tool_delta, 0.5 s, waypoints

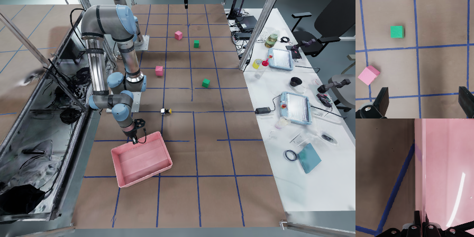R -269 928 357, 5 99 -12, 39 -13 -91, 5. L 68 606 1364, 11 99 -1, -3 -1 -100, 87. Camera 1012, 0 87 49, 100 0 0

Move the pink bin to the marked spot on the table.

R531517395501502485495
